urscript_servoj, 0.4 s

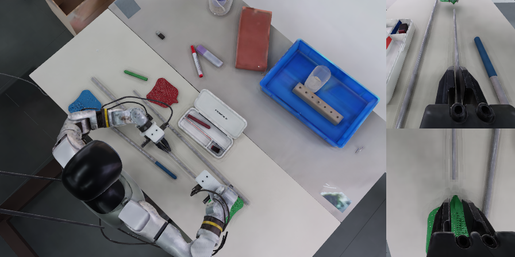R joints -19 -86 32 -11 14 13 64, 208 -248 42, 1 21 -98, 100 -7 -1, 17. L joints -28 34 -42 3 -15 8 -54, 220 -25 23, -5 -88 -48, -100 6 0, 6. Camera 65 -269 1431, 19 16 -97, 65 -76 1
servoj([-0.3282, -1.4965, 0.5554, -0.1978, 0.2443, 0.2314, 1.1190]) # right
rq_move(202) # right
servoj([-0.4896, 0.5965, -0.7279, 0.0485, -0.2694, 0.1413, -0.9401]) # left
rq_move(236) # left

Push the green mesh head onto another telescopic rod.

servoj([-0.3302, -1.4676, 0.5572, -0.2303, 0.2257, 0.2847, 1.1118]) # right
rq_move(249) # right
rq_move(253) # left
